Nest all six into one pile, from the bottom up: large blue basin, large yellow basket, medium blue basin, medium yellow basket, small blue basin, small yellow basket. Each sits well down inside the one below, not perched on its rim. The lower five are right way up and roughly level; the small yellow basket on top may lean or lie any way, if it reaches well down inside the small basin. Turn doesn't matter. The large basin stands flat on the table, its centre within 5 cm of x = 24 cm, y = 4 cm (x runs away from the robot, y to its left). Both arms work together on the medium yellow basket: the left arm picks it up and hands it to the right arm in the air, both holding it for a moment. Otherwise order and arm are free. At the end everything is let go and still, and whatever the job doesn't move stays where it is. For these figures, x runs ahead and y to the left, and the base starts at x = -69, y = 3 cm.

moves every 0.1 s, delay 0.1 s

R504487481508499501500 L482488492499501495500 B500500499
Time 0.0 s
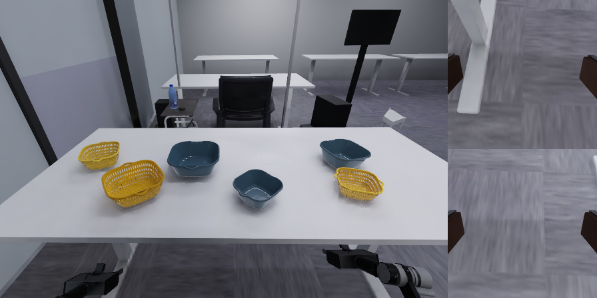C530 R614706393498569572600500502074e623666253 L383715377499567574600499502074e377667236 E500530

R507473462515499501500 L465476483499501491500
R509475454513499501495 L460473480499502492495
R509475454512499502495 L460473479499504492495
R511474455510498503494 L460472478501504492493
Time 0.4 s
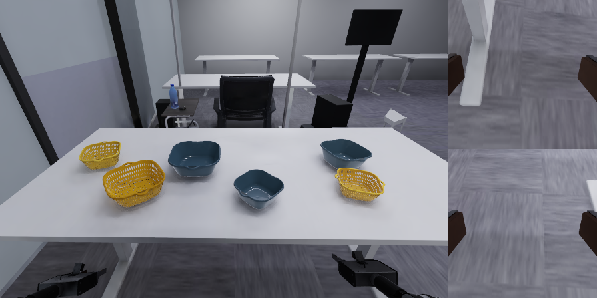C530 R617693377495551586600502504071e631665230 L368704369512567573599484499071e354660229 E500530

R511475455508498503495 L460473478503503493494
R515474456506498503493 L460473477504502493493
R517475457503498504494 L460474477504501494494
R522473460501498504493 L460474477503500494492
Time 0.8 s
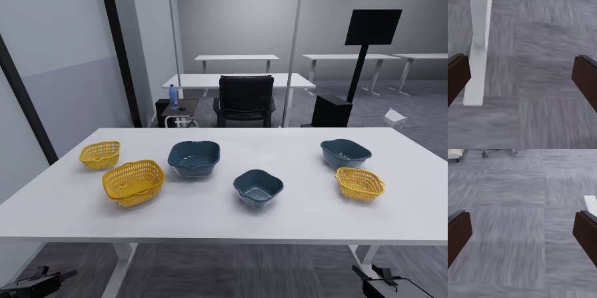C530 R623681358490542590599508508062e645658208 L350691360521560577596473495063e329644218 E500530

R525473463498498504494 L460474477503499493494
R527473468496498504493 L459474480500497494493
R530472470494497503494 L457475482496496495494
R531472474492497502493 L458474484494496497492
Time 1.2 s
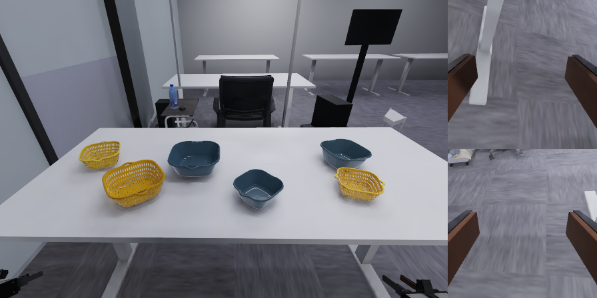C530 R635669343484547587598515511053e663643196 L332679351524558578593463499054e313624209 E500530

R531473478492498501495 L458474484492496499494
R529472482491499501493 L463473482489496500493
R528473485490499500494 L468473481488497501494
R526472489490499500493 L474473481489498502492
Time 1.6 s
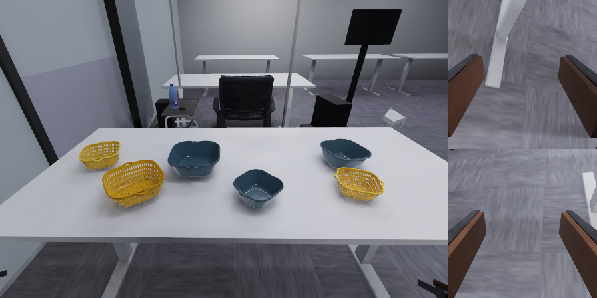C530 R648657335481558579598518510045e682626195 L316667343520569569592463510046e304608208 E500530

R524471491489499500494 L479473480488498502494
R520471493490500499493 L485471484489498501493
R518471494490500498494 L490469487489499501494
R514470496490500498493 L496467491490500501492
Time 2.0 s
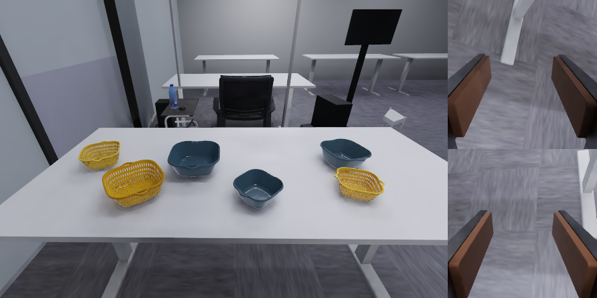C530 R656646331481570569598519508036e694611200 L309656336517580558593467518038e301600209 E500530

R511471498491501497495 L500467495491500502493
R508471500492501497500 L505466500492500502500
R506471500492500497500 L510464503493500501500
R502471501493500497500 L514464507494501501500
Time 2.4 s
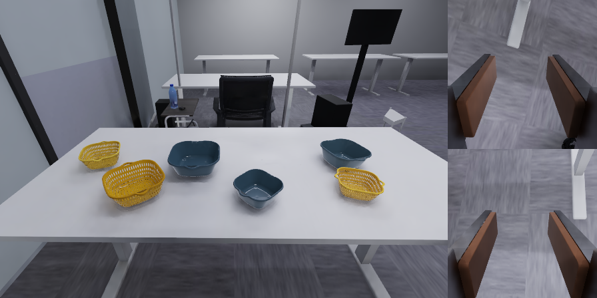C530 R661633330485581557599516504032e705591212 L311640334515588544593472523031e296591219 E500530

R499471502493501497500 L517465509495502501500e490472529
R495471504494501498500 L521465511496502501500e492470529
R493471505494501498500 L525468512495503502500
R489472506495501498500 L528468514496503502500
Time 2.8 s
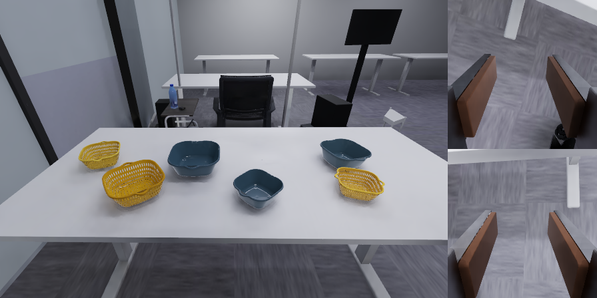C530 R659621331488586550599514501032e710572222 L319626338515591538594475522031e293581230 E500530

R485473508495501498500 L531467515497504502500
R482473509495501499500 L534468514498505501500
R478472511495500499500 L537468514498504501500
R475472513495499499500e486444532 L538469513498504502500
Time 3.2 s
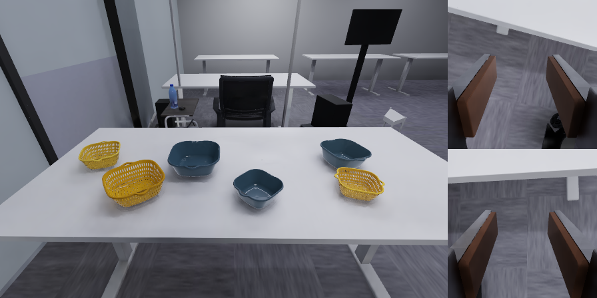C530 R651608335490590543599512498031e708544236 L335611345515594532596478518031e293565247 E500530

R471472514496499500500 L541469512499505502500
R469473514496500501500 L541471511499505501500
R466472515496499501500 L543471510499506500500
R463472515496499501500 L544471509499505500500
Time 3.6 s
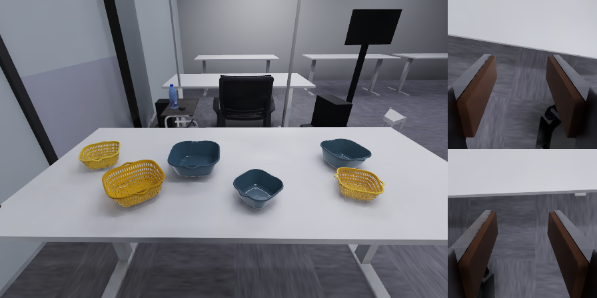C530 R639597341488592537599513498031e702527248 L351599349516594529597480511031e296551259 E500530

R461473515496499502500 L544471508499505501500
R460473515496498502500 L544471506500505501500
R459472515496498502500 L545471505500504500500
R458473514497499503500 L543472505500504500500
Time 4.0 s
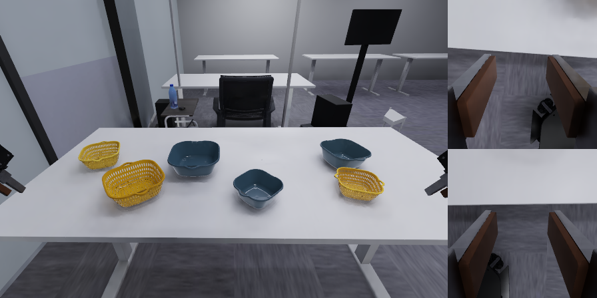C530 R620583348484594531599517499031e690512264 L373585352518595527598480504031e305535272 E500530

R457473514497499503500 L543472504500504500500
R476485508 L525484502
R494498501 L506496501
R500500500
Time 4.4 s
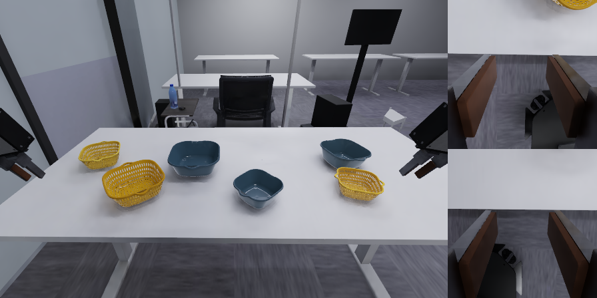C530 R609576352482594528598519499031e682506272 L384578353519595526598480500031e311526277 E500530

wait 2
B505501500
B510501500
B515502500
B519502500
B520503500
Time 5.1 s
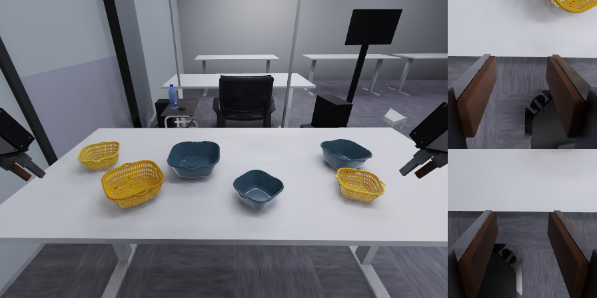C528 R610575355482594528598519499031e682505274 L385577356519595526598480500031e311525281 E500530

B520503500
B520504500
B520504500
B520504500
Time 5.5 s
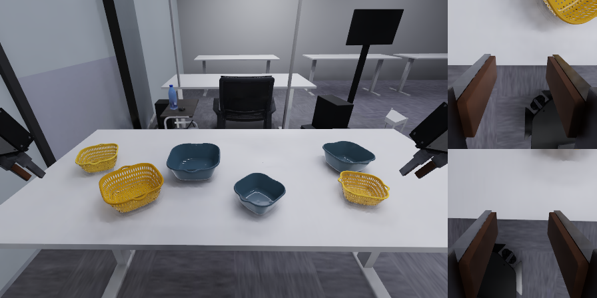C529 R609575351482594528598519498031e680505270 L384577355519595526598480499031e310525280 E500530

B520504500
B520503500
B520503500
B520503500
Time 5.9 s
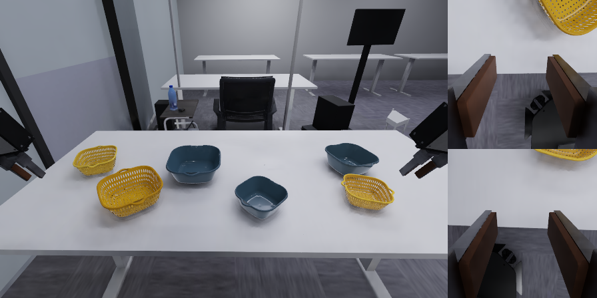C530 R609577354482594528598519499031e681507273 L384579356519595526598480500031e311526281 E500530

B520504500
B520504500
B520504500
B520504500
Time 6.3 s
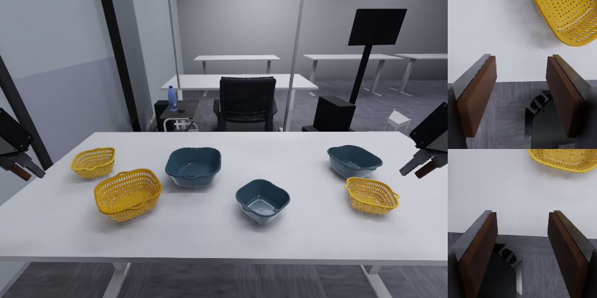C529 R612574358482594528598519499031e684504277 L386576360519595526598480500031e313524284 E500530

B520503500
B520503500
B520503500
B520504500
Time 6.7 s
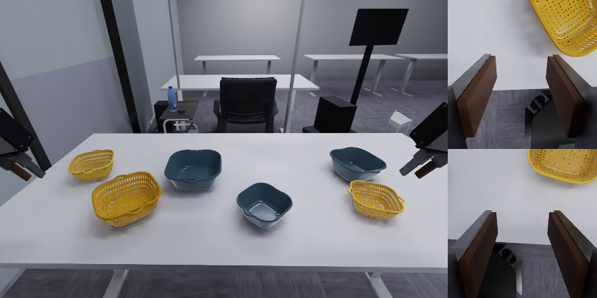C530 R613577355482594528598519498031e684508274 L388579359519595526598480499031e314527284 E500530

B520504500
B520504500
B520504500
B520504500
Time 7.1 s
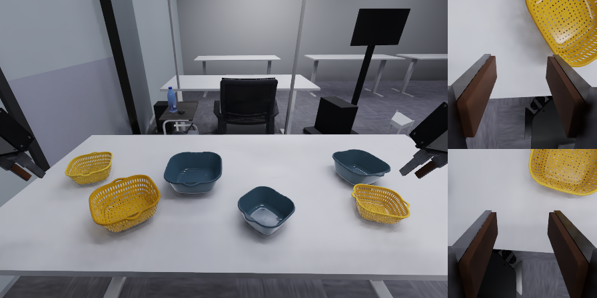C530 R609577353481594528598519500031e682508274 L384579353519595526598480501031e311527277 E500530

B520503500
B520503500
B520503500
B520504500
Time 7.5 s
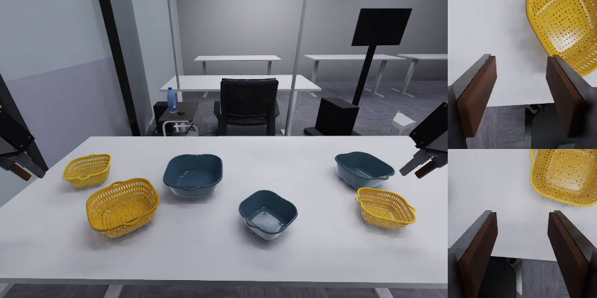C529 R607575356482594528598519499031e680506275 L382578358519595526598480500031e309525283 E500530

B520504500
B519504500
B519504500
B520503500
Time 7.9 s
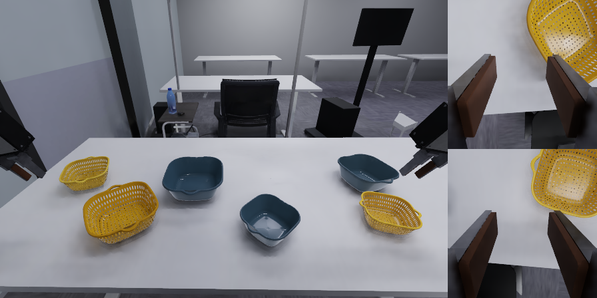C530 R609577351482594528598519499031e681507271 L383579353519595526598480500031e310526277 E500530

B520503500
B520503500
B520504500
B520504500
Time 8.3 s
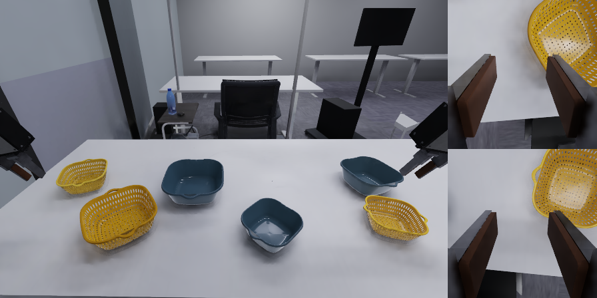C529 R607576353482594528598519499031e679506272 L382578357519595526598480500031e308525281 E500530

B520504500
B520504500
B520503500
B520503500
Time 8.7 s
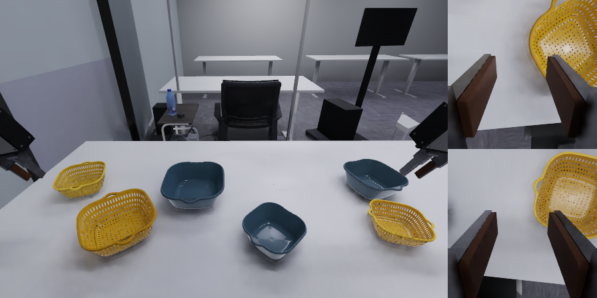C529 R608576354482594528598519499031e681507274 L383579355519595526598480500031e310526279 E500530

B520503500
B520504500
B520504500
B520504500
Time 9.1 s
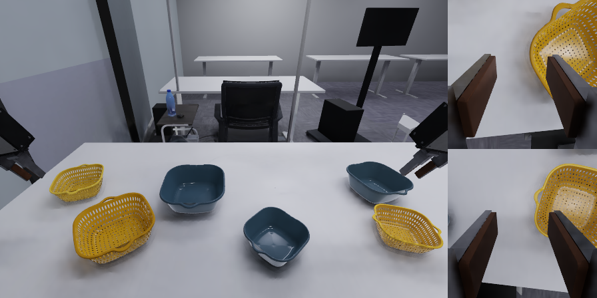C530 R608578353482594528598519498031e680508272 L383580356519595526598480499031e310527281 E500530

B520504500
B520503500
B520503500
B520503500
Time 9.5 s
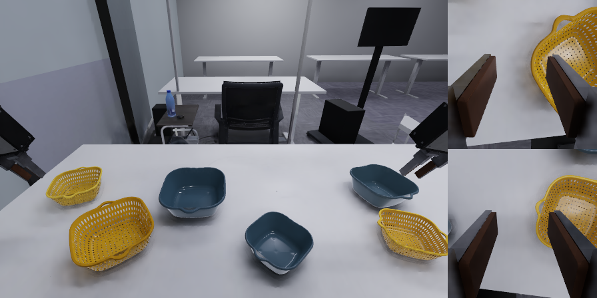C530 R608576353482594528598519499031e681506272 L383578356519595526598480500031e310525280 E500530

B515503500
B510503500
B505502500
hold
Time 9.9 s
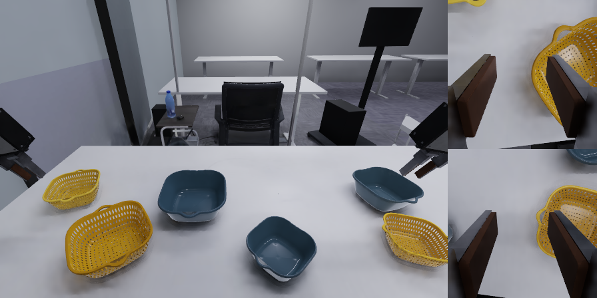C530 R609576351482594528598519498031e681507270 L384579354519595526598480499031e310526279 E500530

hold
hold
L506502506e504498506
L523507522499500499500e518493524
L547517539497500498500e535491545
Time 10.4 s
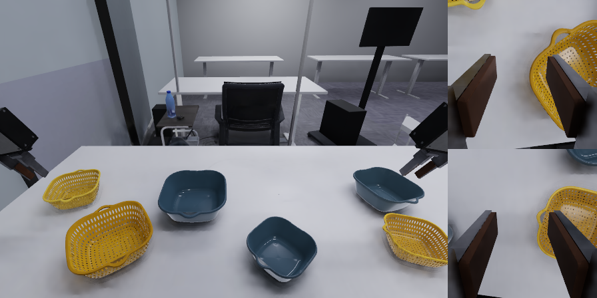C530 R609577351482594528598519498031e681507270 L387579357520595526598480500031e314526283 E500530

L569529550496500497500e552495562
L585541552495501495500e563505569
L595551544495502494500e568516566
L595553532495502494500e568524558
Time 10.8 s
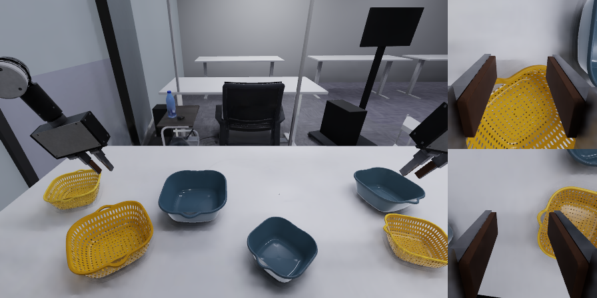C530 R609577351482594528598519498031e681507269 L425595381528594520596472500031e338526309 E500530

L579546519496502495500e555526542
L551531508497501496500e535519525
L518512501e512507508
L503503500
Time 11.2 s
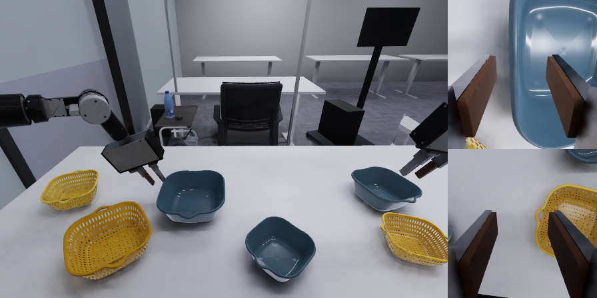C530 R609577351482594528598519498031e681507269 L447608386533593515594466500031e356533323 E500530

hold
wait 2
L501505499
L503510498
L503512498
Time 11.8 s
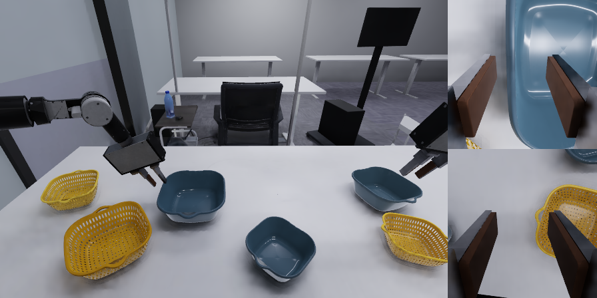C530 R609577351482594528598519498031e681507269 L448610385534593515594466500031e356534323 E500530

L502512498
L503512499
L503511500
L502507500
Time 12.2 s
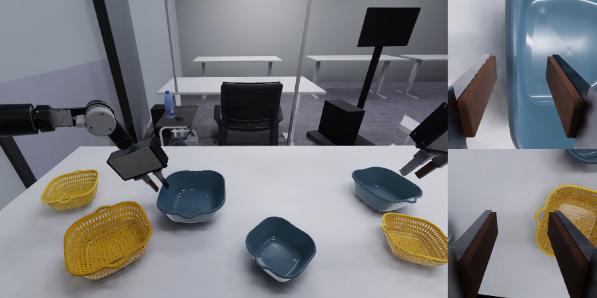C530 R609577351482594528598519498031e681507269 L449615385534593515594466500031e357536324 E500530

L502506501
L503508501
L502507501
L501505501500500501489
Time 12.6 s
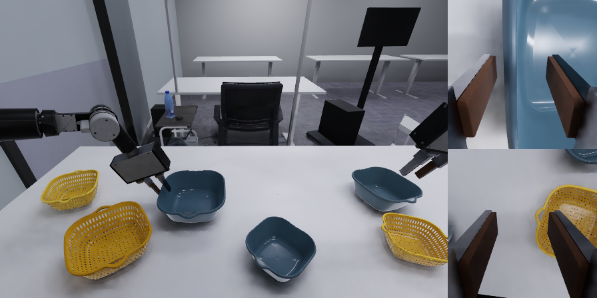C530 R609577351482594528598519498031e681507269 L450618385534593515594466500031e358538325 E500530

L502505501500500500489
L501503500500500500476
L500501500500500500478
hold
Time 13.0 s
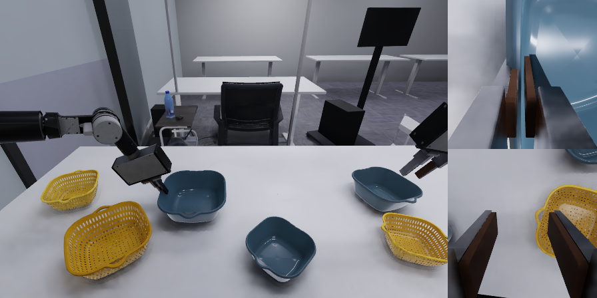C530 R609577351482594528598519498031e681507269 L451620385533593515594466500003e358538326 E500530

hold
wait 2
L500494500
L500488500
L505484501
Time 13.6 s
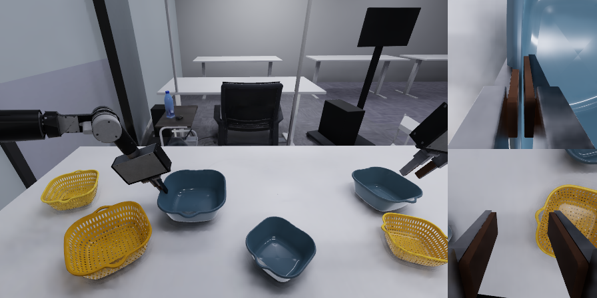C530 R609577351482594528598519498031e681507269 L451618385533593515594466500002e358537325 E500530

L510482502
L506489501
L501497500
hold
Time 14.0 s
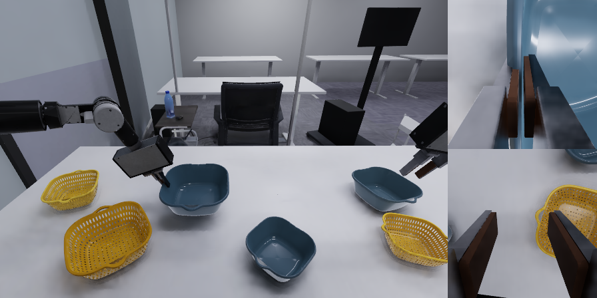C530 R609577351482594528598519498031e681507270 L453613386533593515594466500002e362535326 E500530

hold
L510500503e510500503
L533501511e534503511
L559502515e559508517
L574505510e571512516
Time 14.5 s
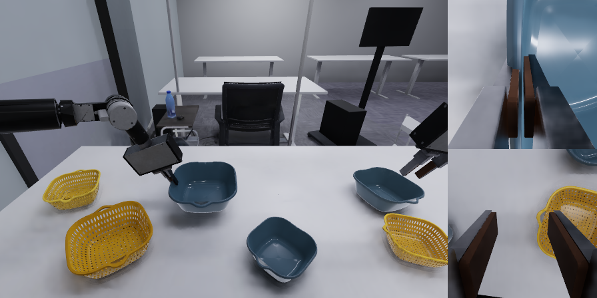C530 R609577351482594528598519499031e681507269 L466612390533593516594466501002e373536328 E500530

L569507503e565514510
L548505499e545510505
L519503498e519505501
L503501499
